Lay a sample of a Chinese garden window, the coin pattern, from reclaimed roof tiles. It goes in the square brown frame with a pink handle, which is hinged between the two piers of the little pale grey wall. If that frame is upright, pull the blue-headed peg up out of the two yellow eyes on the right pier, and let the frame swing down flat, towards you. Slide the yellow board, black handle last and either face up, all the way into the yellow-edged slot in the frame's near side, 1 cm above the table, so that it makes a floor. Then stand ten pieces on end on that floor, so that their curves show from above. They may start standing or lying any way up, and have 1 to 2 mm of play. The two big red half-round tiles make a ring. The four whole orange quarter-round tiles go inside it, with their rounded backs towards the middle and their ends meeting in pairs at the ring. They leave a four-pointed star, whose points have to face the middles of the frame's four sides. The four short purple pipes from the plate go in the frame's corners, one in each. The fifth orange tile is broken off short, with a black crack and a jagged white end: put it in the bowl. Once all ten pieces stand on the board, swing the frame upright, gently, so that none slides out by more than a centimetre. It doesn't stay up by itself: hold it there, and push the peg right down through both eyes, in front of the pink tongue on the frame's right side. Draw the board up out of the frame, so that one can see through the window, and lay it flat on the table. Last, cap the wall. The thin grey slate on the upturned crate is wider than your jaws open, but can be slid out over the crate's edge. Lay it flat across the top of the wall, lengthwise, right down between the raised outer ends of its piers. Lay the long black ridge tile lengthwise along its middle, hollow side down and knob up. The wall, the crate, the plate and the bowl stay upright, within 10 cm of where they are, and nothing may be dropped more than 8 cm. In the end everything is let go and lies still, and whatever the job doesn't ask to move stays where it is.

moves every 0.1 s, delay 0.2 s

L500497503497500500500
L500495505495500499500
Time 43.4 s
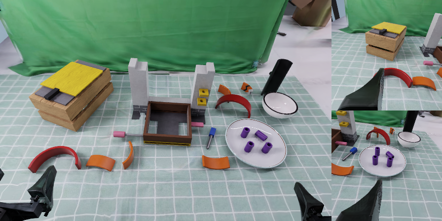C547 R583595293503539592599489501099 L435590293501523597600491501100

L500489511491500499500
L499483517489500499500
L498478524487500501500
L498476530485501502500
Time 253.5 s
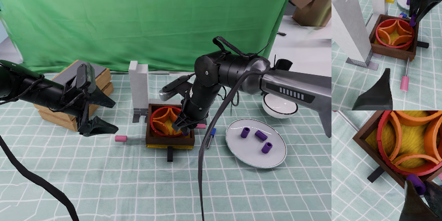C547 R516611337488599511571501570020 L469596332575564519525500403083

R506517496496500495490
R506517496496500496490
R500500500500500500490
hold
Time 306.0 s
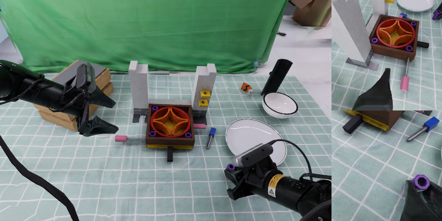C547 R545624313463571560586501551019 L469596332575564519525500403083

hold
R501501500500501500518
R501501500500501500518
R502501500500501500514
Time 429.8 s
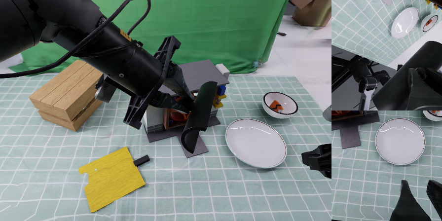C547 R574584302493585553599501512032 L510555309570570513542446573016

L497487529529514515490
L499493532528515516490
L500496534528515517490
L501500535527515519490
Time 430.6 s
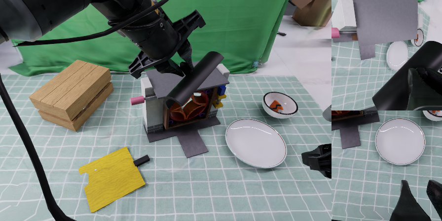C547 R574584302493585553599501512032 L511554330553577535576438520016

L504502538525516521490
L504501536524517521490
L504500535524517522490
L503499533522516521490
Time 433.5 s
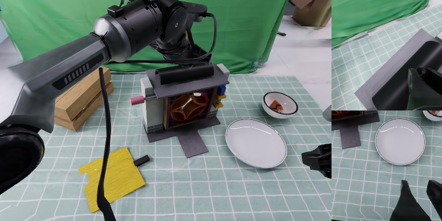C547 R574584302493585553599501512032 L515570357528575560590501457016

L504503501
L504504501
L504503500
L504503500
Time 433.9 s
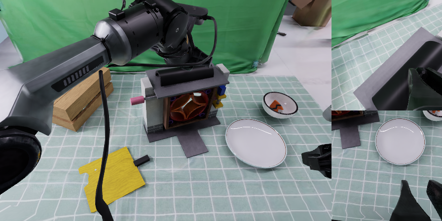C547 R574584302493585553599501512032 L515570357528575561590501457016

L504503500500500499520
L504503500500500499520
L504503500500500499515
L503503500
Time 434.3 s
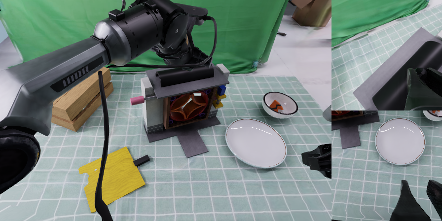C547 R574584302493585553599501512032 L515570357528574561590501457026

L502503500
L501503500
L501502500
L500502500
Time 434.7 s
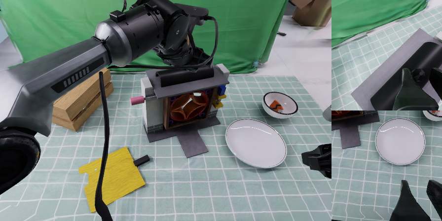C547 R574584302493585553599501512032 L516570357529574561590501457034

L500502500
L500502501
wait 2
L497490495
L495479490
L478474487499499501500
L462471485499497502500
L442477482497496502500
L427488482495494503500
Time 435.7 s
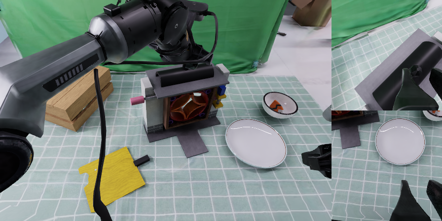C547 R574584302493585553599501512032 L513566355528574561591501458034

L420497477494493504500
L421501472494493503500
L425505464494493503500
L428508460494493502500
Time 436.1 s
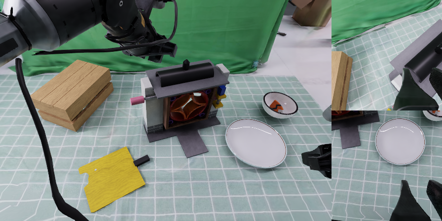C547 R574584302493585553599501512032 L491561349521576561593502464034

L433512455494493501500
L436515452494494501500
L442520448494494501500
L446524444495494500500
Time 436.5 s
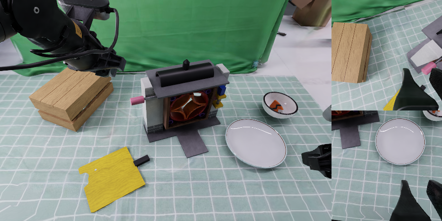C547 R574584302493585553599501512032 L467563335514580558596503473034

L453530441495493500500
L458533440495493499500
L466534445496493499500
L473534449497494499500
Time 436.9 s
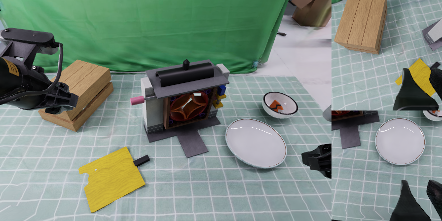C547 R574584302493585553599501512032 L448571316509584554598502481034

L482528461497496498500
L489522471498497498500
L496511485
L499505493
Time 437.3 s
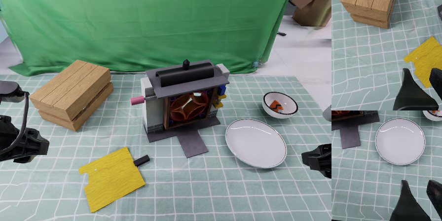C547 R574584302493585553599501512032 L439582300505586551599501488034

L501500498
L502500499
L502500499
L502500499
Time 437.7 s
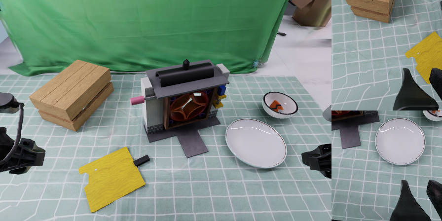C547 R574584302493585553599501512032 L438584298505586551599500489034

hold
hold
hold
hold
hold
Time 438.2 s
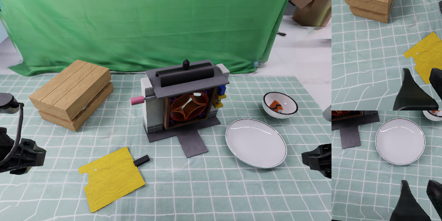C547 R574584302493585553599501512032 L439584298506586551599500489034

hold
hold
hold
hold
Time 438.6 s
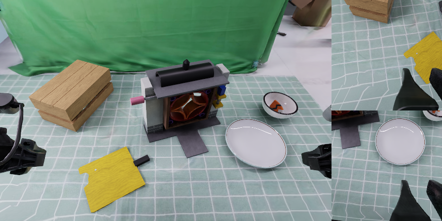C547 R574584302493585553599501512032 L439584298506586551599500489034

hold
hold
hold
hold
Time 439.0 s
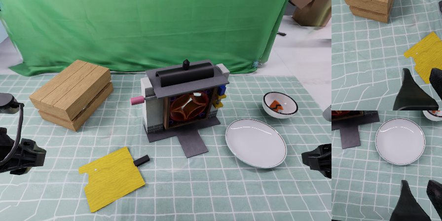C547 R574584302493585553599501512032 L439584298506586551599500489034

hold
hold
hold
hold
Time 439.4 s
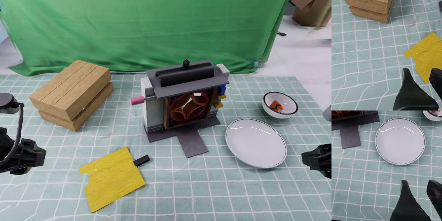C547 R574584302493585553599501512032 L439584298506586551599500489034

done
